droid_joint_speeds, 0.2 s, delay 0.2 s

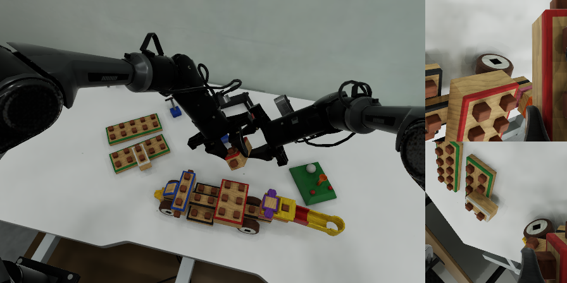R joints 18 129 -80 66 55 -4, 370 -20 141, -6 76 -65, -47 -59 -65, 43. L joints -25 121 -82 -46 54 -9, 329 -10 162, -15 -60 -79, 21 -80 57, 31. Camera 21 -22 643, 56 12 -82, 21 -98 0

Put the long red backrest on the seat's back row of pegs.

[-0.12, -0.13, 0.06, -0.11, 0.11, 0.04, 0.42, -0.12, -0.11, 0.05, 0.22, -0.11, -0.18, 1.00]
